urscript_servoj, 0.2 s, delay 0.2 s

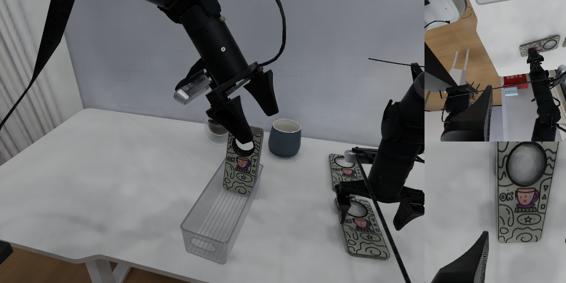R joints 2 126 -58 0 25 -2, 331 -288 64, 0 1 -100, 9 -100 -1, 98. L joints -37 112 -85 -37 57 -94, 274 -54 284, -16 -57 -81, 96 -27 0, 97. Camera -158 -91 516, 82 21 -54, 25 -97 0
servoj([0.0380, 2.1920, -1.0143, 0.0028, 0.4333, -0.0391]) # right
rq_move(1) # right
servoj([-0.6421, 1.9546, -1.4849, -0.6537, 0.9917, -1.6487]) # left
rq_move(2) # left

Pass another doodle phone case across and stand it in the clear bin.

servoj([0.0381, 2.2769, -1.0315, 0.0008, 0.3660, -0.0409]) # right
rq_move(0) # left
